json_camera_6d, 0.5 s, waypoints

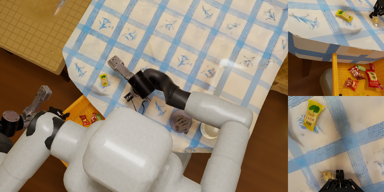R -43 -8 1414, -15 10 98, 76 -63 18, 1. L -317 75 1464, 65 -10 75, 62 64 -45, 4. Camera 1400, 0 -17 -98
{"right": {"position": [-0.043, -0.008, 1.414], "rotation": [-0.636, -0.772, -0.013, 0.758, -0.628, 0.178], "gripper": 0.001}, "left": {"position": [-0.317, 0.075, 1.464], "rotation": [0.432, -0.764, -0.479, 0.625, 0.637, -0.452], "gripper": 0.004}}

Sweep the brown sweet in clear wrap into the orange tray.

{"right": {"position": [-0.101, 0.042, 1.405], "rotation": [-0.643, -0.765, -0.038, 0.748, -0.638, 0.184], "gripper": 0.002}, "left": {"position": [-0.317, 0.074, 1.464], "rotation": [0.432, -0.764, -0.479, 0.625, 0.637, -0.451], "gripper": 0.000}}
